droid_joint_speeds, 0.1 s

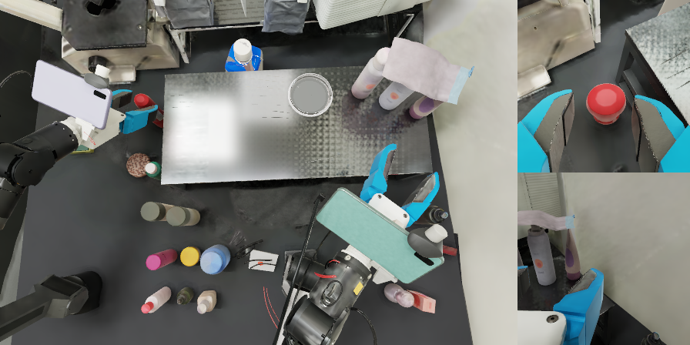R joints -26 17 -36 -26 38 162, 192 -464 297, 69 -67 -26, -70 -72 0, 74. L joints -22 85 -73 -5 38 145, 419 63 141, 58 -35 -73, -51 -86 0, 59. Camera 120 -193 855, 15 0 -99, -10 -100 -1

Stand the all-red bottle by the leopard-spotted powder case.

[0.00, 0.00, 0.00, 0.00, 0.00, 0.00, 0.53, 0.00, 0.12, 0.02, -0.02, -0.15, 0.02, 0.62]
